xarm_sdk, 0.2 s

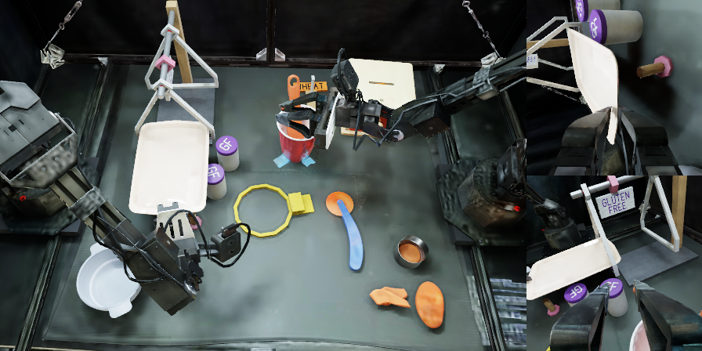R 109 -28 180, 25 96 -13, 94 -28 -20, 22. L -76 184 95, 84 25 -47, -48 -5 -88, 5. Camera -427 -3 812, 52 1 -85, 3 -100 0
right.set_servo_cartesian([109.0, -28.4, 180.3, -123.0, -75.9, 17.4])
right.set_gripper_position(299)
left.set_servo_cartesian([-76.3, 184.0, 94.7, -118.4, 4.5, -76.0])
left.set_gripper_position(72)

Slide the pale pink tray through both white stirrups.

right.set_servo_cartesian([109.0, -28.4, 180.3, -123.1, -76.0, 17.5])
right.set_gripper_position(305)
left.set_servo_cartesian([-39.7, 183.8, 97.9, -119.0, 4.0, -76.3])
left.set_gripper_position(0)
